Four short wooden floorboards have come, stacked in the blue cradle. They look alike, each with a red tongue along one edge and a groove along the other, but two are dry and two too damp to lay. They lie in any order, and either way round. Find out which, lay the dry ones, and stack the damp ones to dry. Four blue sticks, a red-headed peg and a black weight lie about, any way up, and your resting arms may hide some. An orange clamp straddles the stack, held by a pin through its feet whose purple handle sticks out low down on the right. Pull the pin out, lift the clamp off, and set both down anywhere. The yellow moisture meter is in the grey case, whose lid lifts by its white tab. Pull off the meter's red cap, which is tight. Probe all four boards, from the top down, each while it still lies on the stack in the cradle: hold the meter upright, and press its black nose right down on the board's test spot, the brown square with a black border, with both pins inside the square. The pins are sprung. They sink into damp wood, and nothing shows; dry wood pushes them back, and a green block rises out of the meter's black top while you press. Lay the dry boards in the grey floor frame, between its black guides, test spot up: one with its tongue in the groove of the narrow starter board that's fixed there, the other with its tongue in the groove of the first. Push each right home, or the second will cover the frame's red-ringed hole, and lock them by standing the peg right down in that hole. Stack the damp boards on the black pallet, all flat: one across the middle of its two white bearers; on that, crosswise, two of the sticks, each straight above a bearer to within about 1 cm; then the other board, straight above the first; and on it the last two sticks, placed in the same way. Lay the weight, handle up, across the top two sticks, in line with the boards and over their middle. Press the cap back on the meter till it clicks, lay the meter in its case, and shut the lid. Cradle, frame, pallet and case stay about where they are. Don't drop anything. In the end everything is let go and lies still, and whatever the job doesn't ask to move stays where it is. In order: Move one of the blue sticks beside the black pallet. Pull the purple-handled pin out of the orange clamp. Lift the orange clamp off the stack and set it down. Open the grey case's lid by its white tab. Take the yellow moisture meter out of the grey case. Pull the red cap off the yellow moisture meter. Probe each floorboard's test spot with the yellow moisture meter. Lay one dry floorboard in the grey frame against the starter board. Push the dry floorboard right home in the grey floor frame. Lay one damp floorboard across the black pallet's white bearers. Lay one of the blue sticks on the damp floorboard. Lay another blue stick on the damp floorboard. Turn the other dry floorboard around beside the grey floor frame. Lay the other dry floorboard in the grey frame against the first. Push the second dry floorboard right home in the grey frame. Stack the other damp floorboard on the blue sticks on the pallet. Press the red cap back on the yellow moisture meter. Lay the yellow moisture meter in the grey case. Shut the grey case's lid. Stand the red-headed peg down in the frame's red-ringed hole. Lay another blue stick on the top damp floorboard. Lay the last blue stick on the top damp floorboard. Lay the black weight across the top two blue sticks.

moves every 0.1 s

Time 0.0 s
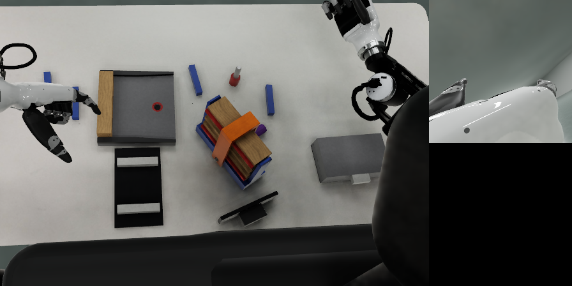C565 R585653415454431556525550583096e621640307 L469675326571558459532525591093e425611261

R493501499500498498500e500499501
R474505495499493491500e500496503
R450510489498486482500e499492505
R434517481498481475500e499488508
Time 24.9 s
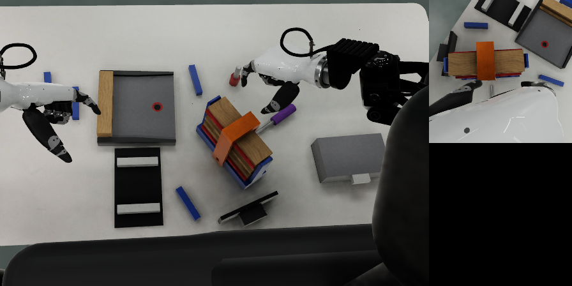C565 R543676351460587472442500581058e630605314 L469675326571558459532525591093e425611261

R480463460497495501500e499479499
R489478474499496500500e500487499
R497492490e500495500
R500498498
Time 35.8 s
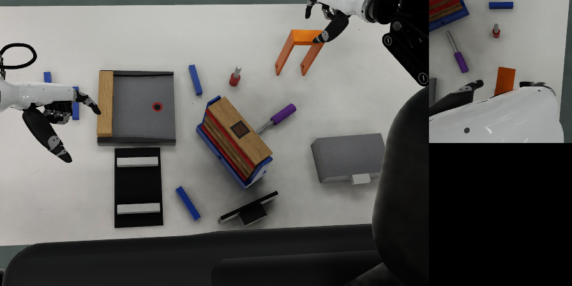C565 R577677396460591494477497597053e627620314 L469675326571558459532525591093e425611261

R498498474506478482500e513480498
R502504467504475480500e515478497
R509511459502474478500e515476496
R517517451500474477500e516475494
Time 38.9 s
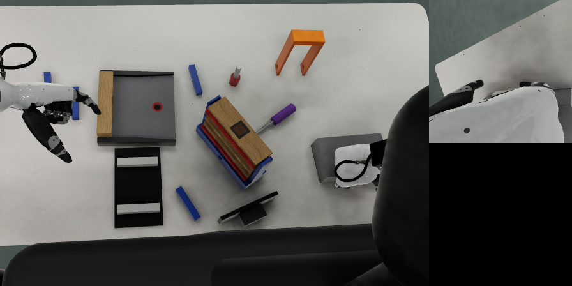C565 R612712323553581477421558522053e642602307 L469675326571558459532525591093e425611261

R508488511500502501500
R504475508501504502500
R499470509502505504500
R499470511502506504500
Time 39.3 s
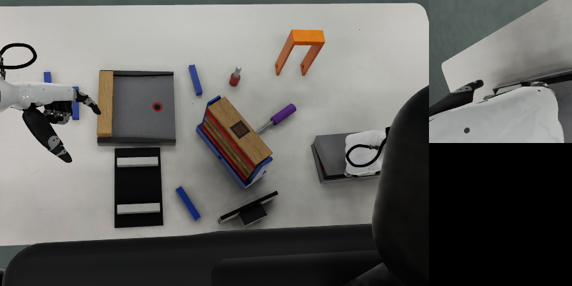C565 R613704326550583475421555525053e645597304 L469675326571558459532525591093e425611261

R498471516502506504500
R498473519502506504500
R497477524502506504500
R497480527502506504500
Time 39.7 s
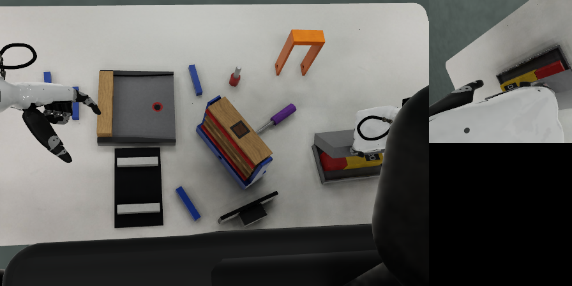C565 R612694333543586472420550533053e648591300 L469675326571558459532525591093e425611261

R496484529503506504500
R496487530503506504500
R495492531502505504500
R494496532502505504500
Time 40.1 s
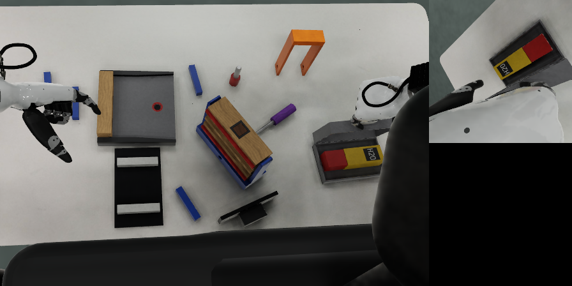C565 R611688345535589472420544541053e646591301 L469675326571558459532525591093e425611261

R493501530502505503500
R494504526501504503500e485505513
R495505517500502502500
R500491500
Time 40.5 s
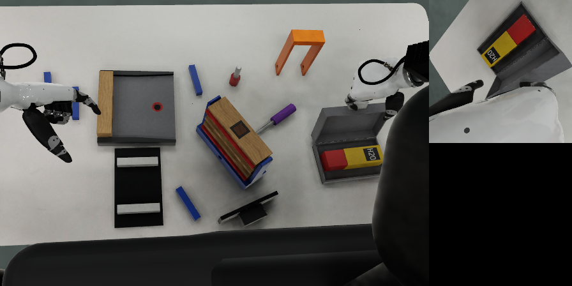C565 R609688355530591472421540547053e642592305 L469675326571558459532525591093e425611261

R501479487
R502480488
R501487492
R500494495
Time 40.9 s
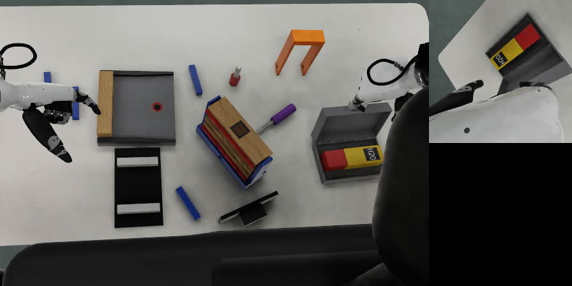C565 R609682351530591473421540547053e645588302 L469675326571558459532525591093e425611261

R500498498
hold
hold
R498503497500501502500e503502499
R494509493499503507500e507507496
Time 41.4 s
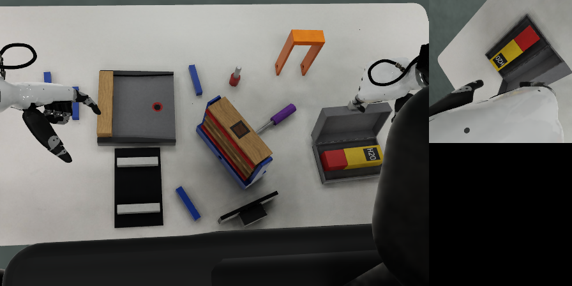C565 R609682350527592472421538548053e646589301 L469675326571558459532525591093e425611261

R490517488498507514500e513515493
R488522484498512519500e519520488
R490523483498516521500e522523483
R495520485498520522500e523523479
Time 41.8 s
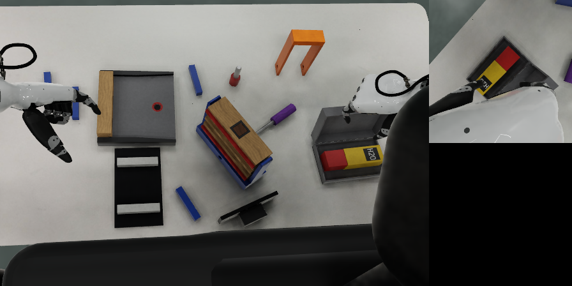C565 R603689345494595469423515562053e653596295 L469675326571558459532525591093e425611261

R503516488499525522500e523520474
R514512492500528519500e522515471
R523510494501529515500e519511471
R529507496501528511500e515506472
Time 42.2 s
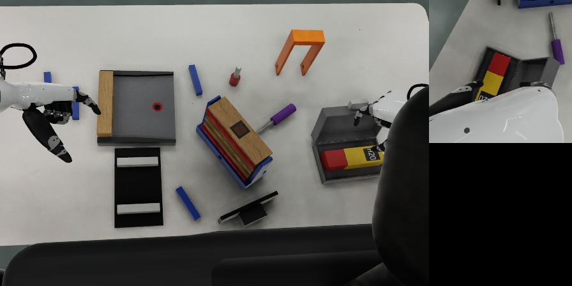C565 R606693344462590479448497585053e661602286 L469675326571558459532525591093e425611261

R531506496501524508500e511503476
R528504497501518505500e508501482
R518503496500511502500e504500489
R508502498500505501500e502500495
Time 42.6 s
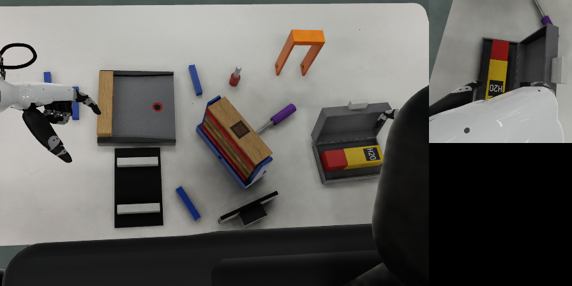C565 R617694343451587493472492596053e664602278 L469675326571558459532525591093e425611261

hold
hold
hold
hold
R501506500
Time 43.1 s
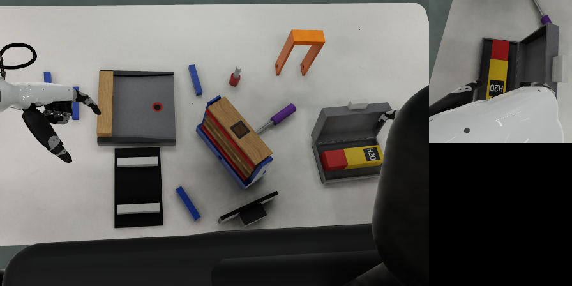C565 R617695343450586493474492596053e664603278 L469675326571558459532525591093e425611261

R500512500
R499525499499500500507
R500535498499500500507
R499525497
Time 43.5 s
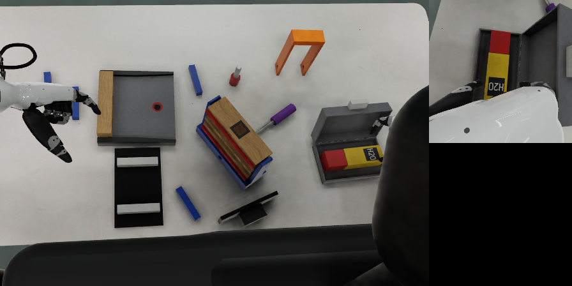C565 R618704343450586494474492596053e663609281 L469675326571558459532525591093e425611261

R498523497
R499529499
R498527497
R498517497
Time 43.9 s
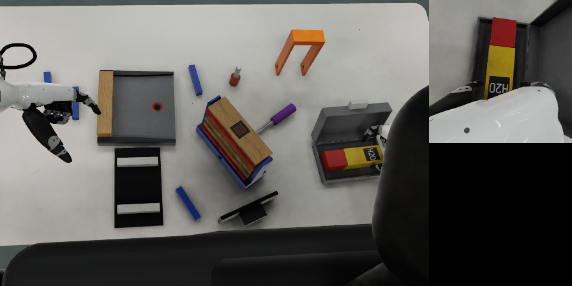C565 R618713343450586493474492596053e661616284 L469675326571558459532525591093e425611261

R498507499500500500460
R499504498500500500460
R499502499500500500467
R499502498499500500466
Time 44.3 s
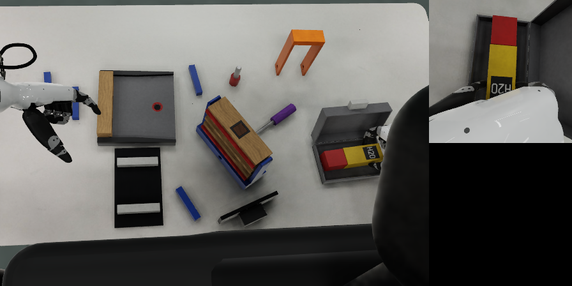C565 R618714343450586494475492596039e661616284 L469675326571558459532525591093e425611261

R499502498499500500466
R499500498
R499498498
R499492498
R499486500
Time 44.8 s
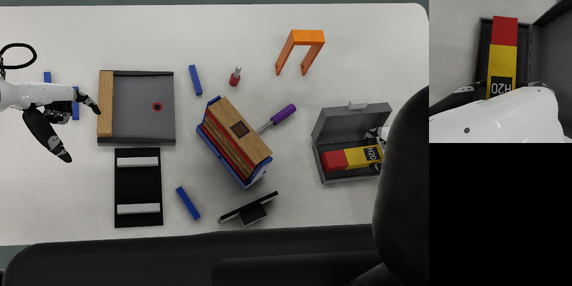C565 R618713342450586493475493596039e661616284 L469675326571558459532525591093e425611261

R500476497
R501469493
R502464495
R502463499
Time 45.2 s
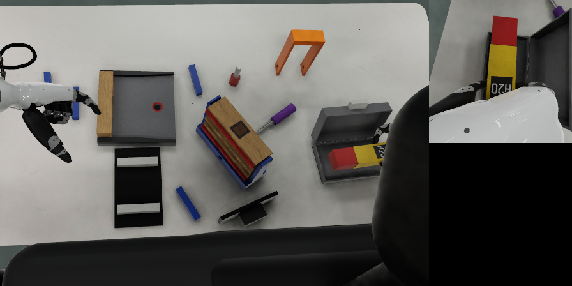C565 R618702339450586492474494596039e664607279 L469675326571558459532525591093e425611261

R501463502
R500464502
R499472502
R499481502
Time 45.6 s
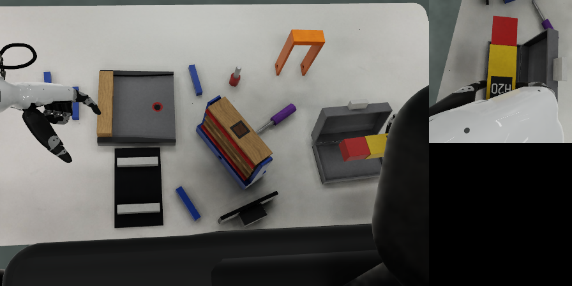C565 R618689339450586493475493597039e665598273 L469675326571558459532525591093e425611261

R499490501
R499495502
R499498501
R499499501
R499499501
R499499501
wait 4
R496498502e500501502
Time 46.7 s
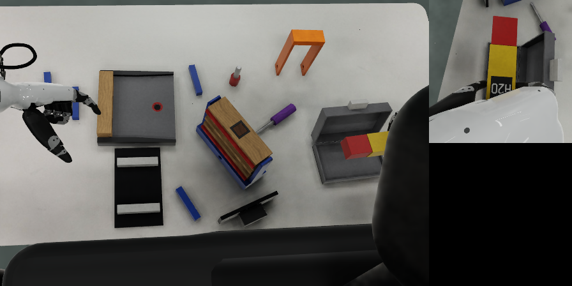C565 R618687340450586493475493596039e665597273 L469675326571558459532525591093e425611261

R486495507500498501490e498502506
R470490513500497502490e496504514
R457483518499495503490e494505521
R444477518499492503490e490504526
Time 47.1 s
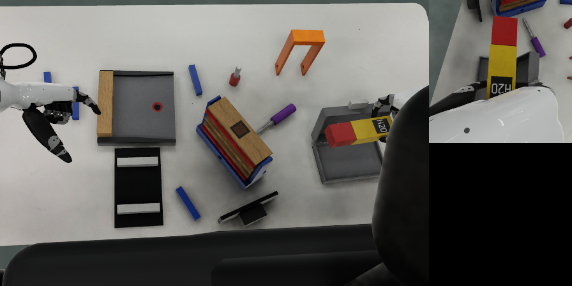C565 R606682345448585490470493595039e663598279 L469675326571558459532525591093e425611261

R436470517500489501490e486502532
R429465510499486499490e481497535
R427460502500484496490e476491537
R429459492502482493490e471485536
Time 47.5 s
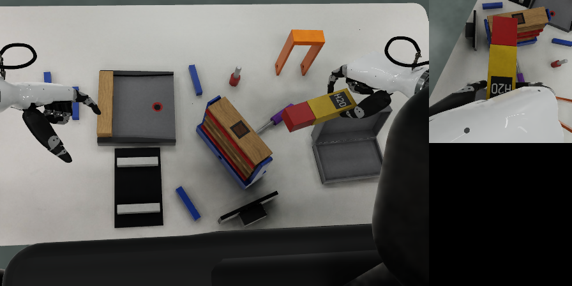C565 R582670349453586480456496590039e657597291 L469675326571558459532525591093e425611261

R436459483503480490490e467479533
R446462477504479486490e464474528
R456465474506480484490e462470523
R466470472508481482490e462469516
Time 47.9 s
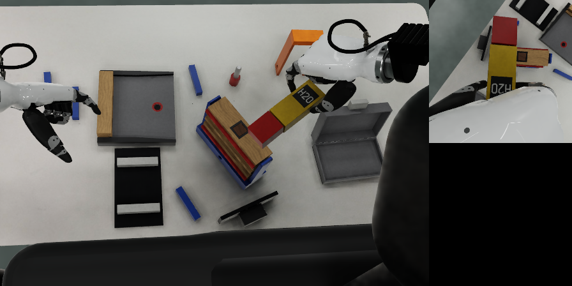C565 R558653339481595474431505572039e641585303 L469675326571558459532525591093e425611261

R476474474510483482490e464469510
R484479477510485483490e468472504
R492484482509488485490e473476501
R496488488507491488490e479482499
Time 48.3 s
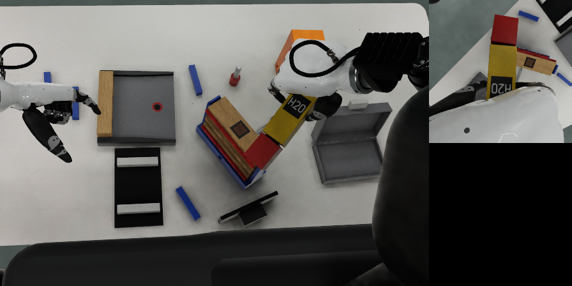C565 R553645330507599485420515559039e629575305 L469675326571558459532525591093e425611261

R498493494504495493490e487489499
R499497498502498497490e494496500
hold
hold
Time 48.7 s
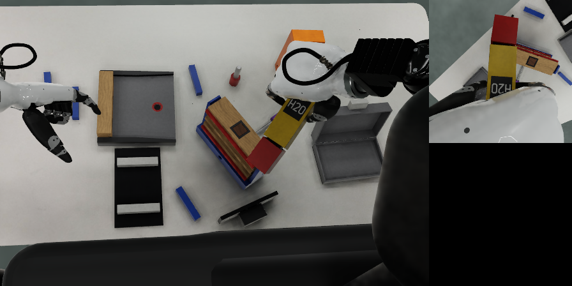C565 R553644329512599488419517556039e627573305 L469675326571558459532525591093e425611261

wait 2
L501500501e500500501
L505499503500499498500e500501502
L510497505499498497500e501501504
L514497507498498496500e502502507
L519495510498497494500e502503510
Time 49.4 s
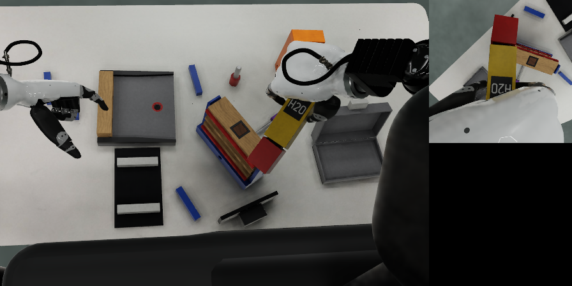C565 R553644329512599488419517556039e627573305 L474674329575553461530525592093e425611263

L523494512497496493500e503503511
L526493512496497493500e504502513
L530491512495497492500e505502516
L532490512494496491500e505502517
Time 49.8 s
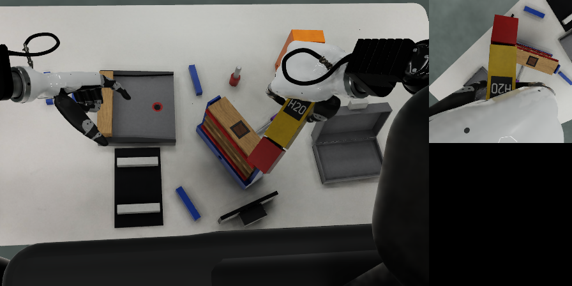C565 R553644329512599488419517556039e627573305 L484671334583541463527529592093e427612268

L533491511492496492500e506501518
L534490509491497492500e508500519
L536489507490498492500e509499520
L536490504489499493500e510498521
